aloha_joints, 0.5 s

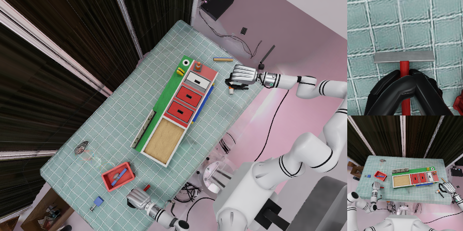R joints -3 -55 30 -90 -123 50 26, 332 -363 166, 6 60 -80, 91 30 29, 0, tips -17 96 109, -40 97 142, -31 77 82, -45 76 74, -65 69 67. L joints -47 -96 18 -98 22 92 67, 343 364 16, 2 19 -98, 99 -15 -1, 12, tips 17 98 112, 45 108 140, 39 79 96, 49 70 65, 58 73 48. Camera 351 26 1123, 10 -11 -99, -77 -63 -1
[-0.822, -1.669, 0.308, -1.702, 0.381, 1.598, 1.161, 0.12, 0.017, 0.098, 0.112, 0.045, 0.108, 0.140, 0.039, 0.079, 0.096, 0.049, 0.070, 0.065, 0.058, 0.073, 0.048, -0.050, -0.964, 0.528, -1.578, -2.149, 0.869, 0.460, 0.00, -0.017, 0.096, 0.109, -0.040, 0.097, 0.142, -0.031, 0.077, 0.082, -0.045, 0.076, 0.074, -0.065, 0.069, 0.067]

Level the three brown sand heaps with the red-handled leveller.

[-0.805, -1.686, 0.300, -1.666, 0.394, 1.589, 1.171, 0.00, 0.017, 0.098, 0.113, 0.045, 0.107, 0.140, 0.039, 0.079, 0.096, 0.049, 0.070, 0.065, 0.058, 0.073, 0.048, -0.050, -0.964, 0.528, -1.578, -2.149, 0.869, 0.460, 0.00, -0.017, 0.096, 0.110, -0.040, 0.096, 0.142, -0.031, 0.077, 0.082, -0.045, 0.076, 0.074, -0.065, 0.069, 0.067]
